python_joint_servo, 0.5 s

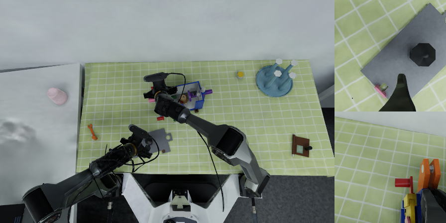R joints 54 122 -103 -39 45 60, 410 84 157, 67 15 -73, 22 -98 0, 5. L joints -49 60 -26 15 38 -31, 160 161 94, 33 -19 -92, -49 -87 0, 53. Camera -4 -1 999, 33 5 -94, 0 -100 -6
right.servo_j([0.944, 2.134, -1.800, -0.681, 0.786, 1.053])
right.gripper.move(0.005)
left.servo_j([-0.857, 1.054, -0.451, 0.254, 0.662, -0.546])
left.gripper.move(0.053)

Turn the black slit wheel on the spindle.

right.servo_j([0.945, 2.137, -1.803, -0.663, 0.796, 1.047])
right.gripper.move(0.020)
left.gripper.move(0.054)
